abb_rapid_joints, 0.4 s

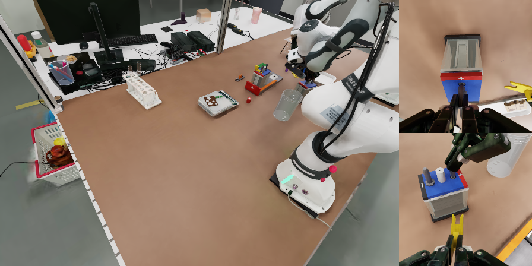R joints 45 31 -10 -103 48 113 -136, 398 -57 120, -50 41 -77, 59 80 4, 8. L joints -78 11 21 -134 -73 148 -69, 281 19 146, -15 -56 -82, 97 -25 0, 11. Camera 4 1103 672, 47 -47 -75, -64 -76 8
T_ROB_R: MoveAbsJ [45.4,31.3,-10.3,-103.5,48.0,113.1,-136.2], vmax, fine, tool0;
T_ROB_R: g_MoveTo 8.2;
T_ROB_L: MoveAbsJ [-78.0,10.6,21.3,-134.0,-72.9,148.4,-69.0], vmax, fine, tool0;
T_ROB_L: g_MoveTo 10.7;

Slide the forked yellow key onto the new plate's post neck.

T_ROB_R: MoveAbsJ [45.1,41.3,-7.6,-81.1,38.6,94.1,-137.0], vmax, fine, tool0;
T_ROB_R: g_MoveTo 0.2;
T_ROB_L: g_MoveTo 0.5;
